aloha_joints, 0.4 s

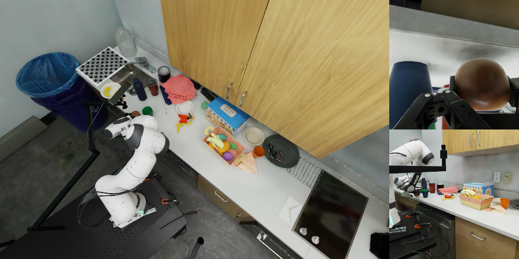R joints 4 57 58 -124 -142 120 126, 364 566 39, 67 45 -59, -52 85 5, 61. Camera 222 -325 1277, 30 35 -89, 77 -64 1
[0.066, 0.997, 1.017, -2.170, -2.481, 2.094, 2.196, 0.69]

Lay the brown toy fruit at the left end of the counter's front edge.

[-0.111, 0.874, 1.066, -2.340, -2.506, 2.202, 2.258, 0.24]
